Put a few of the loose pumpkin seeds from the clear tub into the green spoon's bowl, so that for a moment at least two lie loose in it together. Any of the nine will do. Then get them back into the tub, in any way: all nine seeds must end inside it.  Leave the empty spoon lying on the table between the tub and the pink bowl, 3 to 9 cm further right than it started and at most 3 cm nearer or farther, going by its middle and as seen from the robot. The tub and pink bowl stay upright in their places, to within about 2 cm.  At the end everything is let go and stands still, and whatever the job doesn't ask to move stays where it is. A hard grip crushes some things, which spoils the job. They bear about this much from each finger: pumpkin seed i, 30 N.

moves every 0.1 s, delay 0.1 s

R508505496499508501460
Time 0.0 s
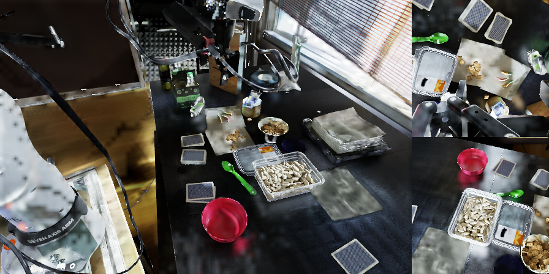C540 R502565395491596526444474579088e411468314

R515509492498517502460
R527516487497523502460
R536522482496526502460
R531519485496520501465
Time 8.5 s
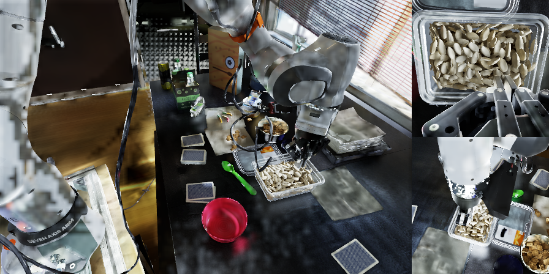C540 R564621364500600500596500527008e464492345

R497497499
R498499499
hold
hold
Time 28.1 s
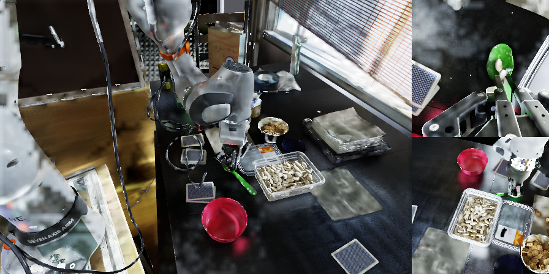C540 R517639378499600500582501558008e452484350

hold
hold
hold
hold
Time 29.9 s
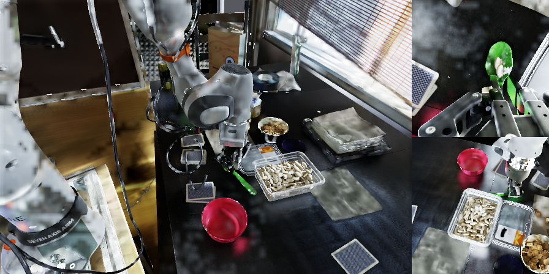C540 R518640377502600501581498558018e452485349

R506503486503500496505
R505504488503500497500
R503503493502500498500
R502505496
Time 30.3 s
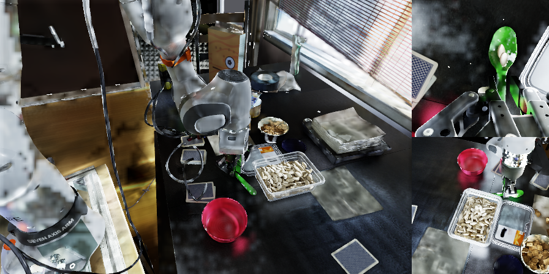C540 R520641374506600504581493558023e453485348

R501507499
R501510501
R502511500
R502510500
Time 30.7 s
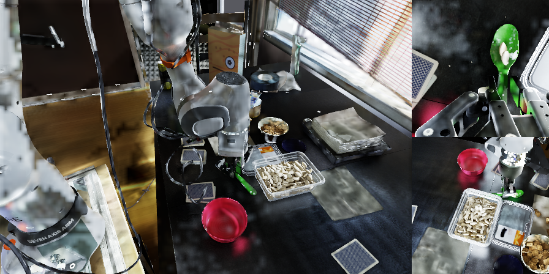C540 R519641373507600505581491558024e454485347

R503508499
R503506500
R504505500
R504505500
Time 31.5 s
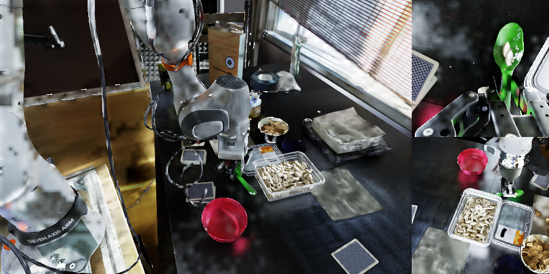C540 R519643373507600505581492558024e456486347

R501502501
hold
hold
hold
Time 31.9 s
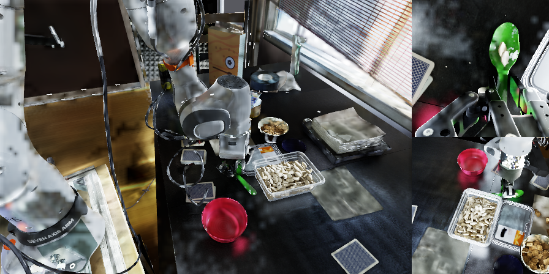C540 R520643373507600505581491558024e456486347

R499502500500500500476
R499502500500500500476
R499500499500500500479
R498499499500500500486
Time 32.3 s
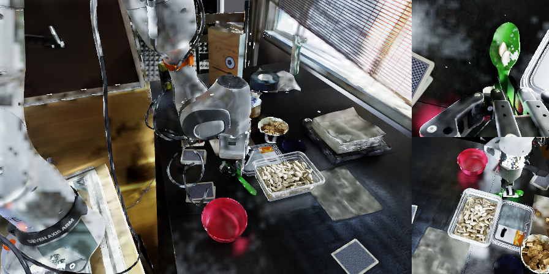C540 R520643373507600505581491558014e456486347

R498499499500500500486
R498499499500500500486
R498499499
R498499499
R498499499
R498499499
R495494500
R492489501
R486473502
R480458504
R487440500
R493427496499502500490
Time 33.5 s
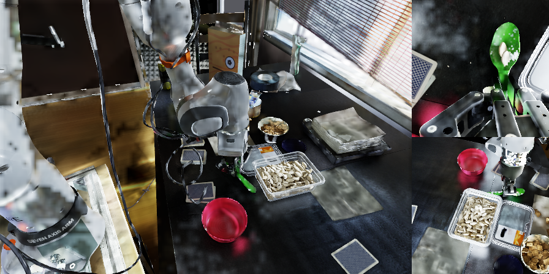C540 R520641374508600505580491559014e454485347

R508436487497503500490
R518450479496504499490
R524466475495505499490
R531479474494505499490
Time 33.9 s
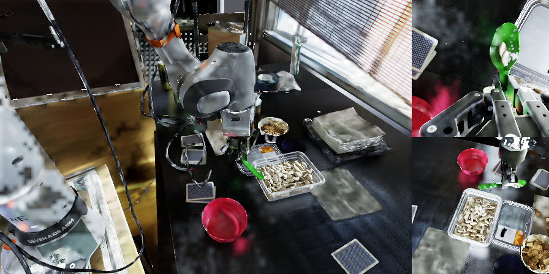C540 R524623371511599503580489559014e443477340

R536486476493505499490
R539489478493505498490
R543492477492505498490
R545494476491505498490
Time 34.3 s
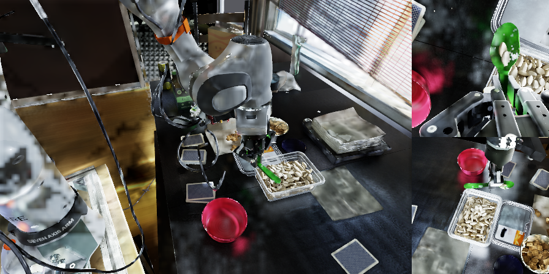C540 R534619364514599499582489556014e444477339

R546495475491505498490
R547495475490505497490
R548494474489505497490
R546494475489505496490
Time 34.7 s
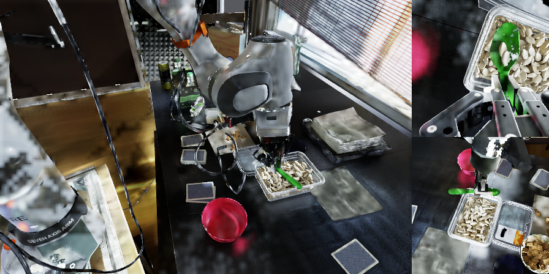C540 R546618357517598493583489555014e449480342

R547493476486505495490
R546492478485505494490
R542492482484505493490
R535490489481504491490
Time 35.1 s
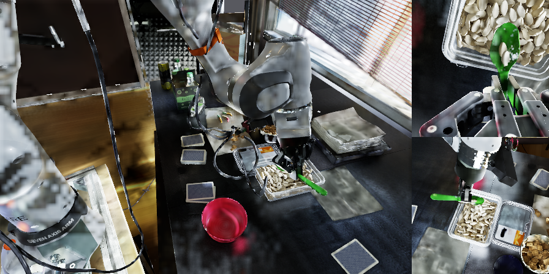C540 R558617351522596483584490554014e453484347

R530489493477504489490
R523487498474503487490
R519485502473503485490
R516483503472503484490
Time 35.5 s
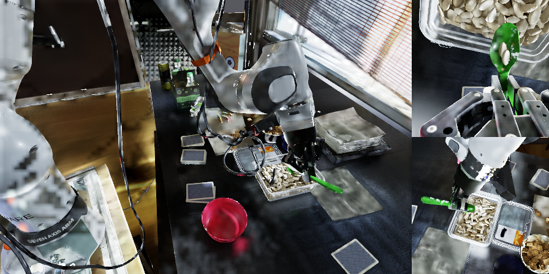C540 R565617349529590468584492554014e454489356

R514480503472502483490
R512478502472502483490
R510476503471502482490
R509476503473502482490
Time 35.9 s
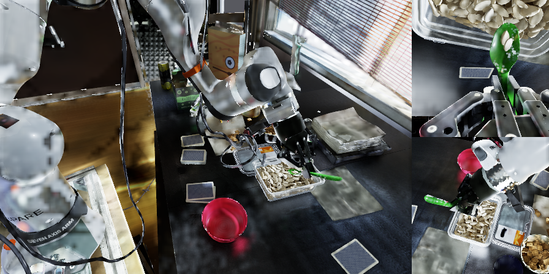C540 R565616350540574446583496555014e446500374

R510475504475501483490
R510476504480501485490
R511476503485501487490
R511476502490501490490
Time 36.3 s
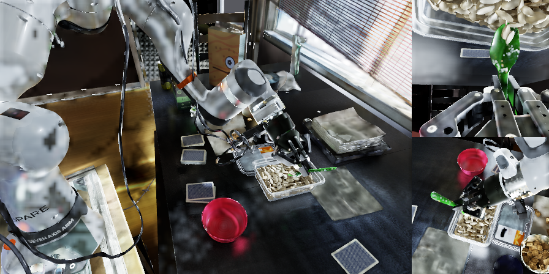C540 R565616352546557432583499556014e439511385

R510476501493501492490
R509477501495501494490
R507477502497501494490
R506478503497501495490
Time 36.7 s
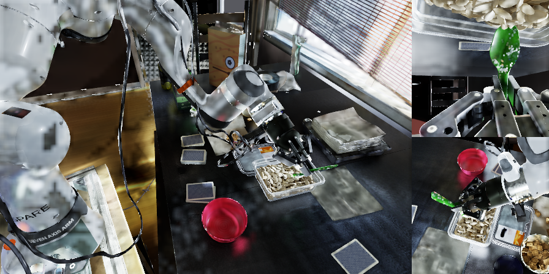C540 R566615351548552430583499556014e438515388

R504482503498500496490
R501489503
R499496502
R498500500
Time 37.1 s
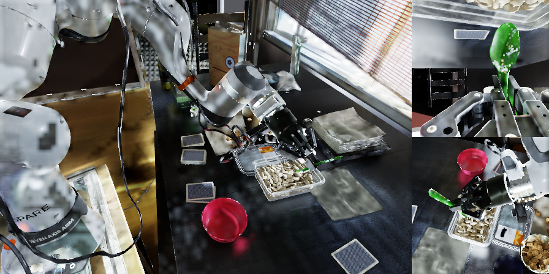C540 R568610352550548428583497556014e437515388

R498501499
R499501499
R499501499
R498501499
R498501499
R498501499
R498501499
R499502499
R499502499
hold
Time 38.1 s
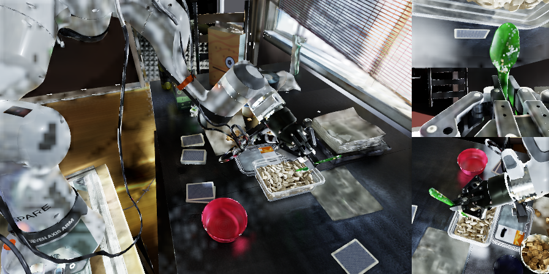C540 R567609352550548428583496556014e436514388

hold
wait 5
R499502501502500501490
R497501501504500502490
R491501501509499504490
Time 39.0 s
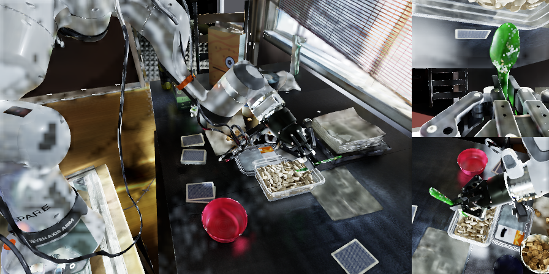C540 R567610352550548428583496555014e436513388

R486501501514499507490
R479501501520498510490
R474500500525498512490
R468501501528498513490
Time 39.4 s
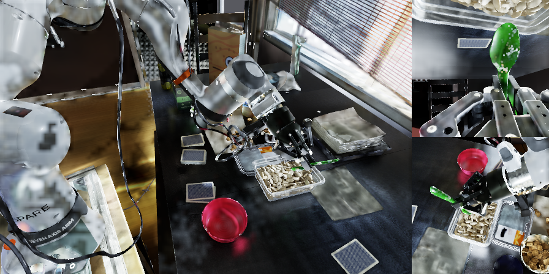C540 R564610352548558434583494556014e437506383

R463502503529499513490
R455505506530499513490
R450508509531498512490
R446511512530498511490
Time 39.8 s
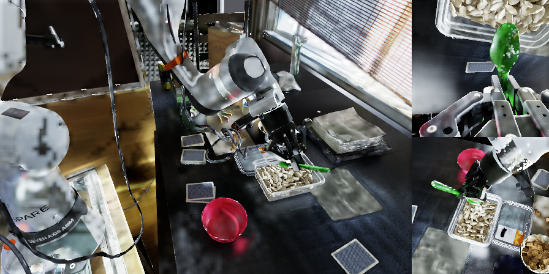C540 R557610352543575450583490555014e438492371

R444513512529498510490
R453511510523499508490
R455512510521499507490
R456514509521500507490
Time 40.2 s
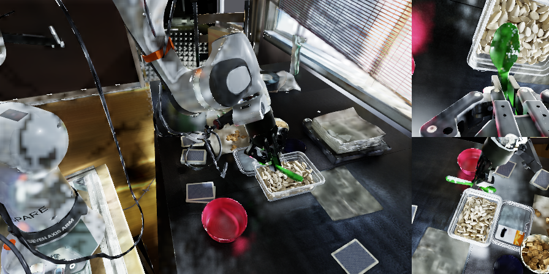C540 R542613355536590475583482553014e437479352

R460515507519500506490
R463522504519501506490
R466528502519501506490
R472528498516502505490
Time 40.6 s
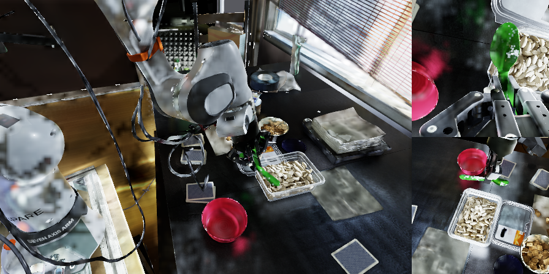C540 R530618360530595494583477551014e438475342

R481536493512502504490
R488544491510502504490
R493541489506502503490
R496546489505503504490
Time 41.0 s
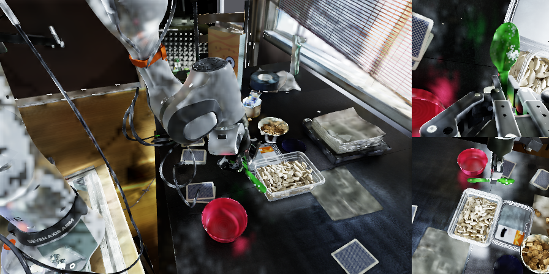C540 R524624362527596507584473548014e444476335

R496550491504503504490
R497546493502503504490
R498542494501503504490
R500536495500503503490
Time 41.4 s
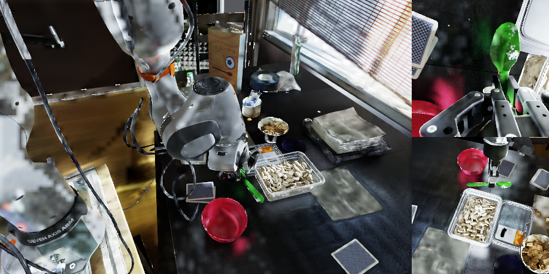C540 R523633360525596512584472546014e454480332

R500532496500502503490
R500528495499502502490
R499524494499502502490
R499522493499503502514
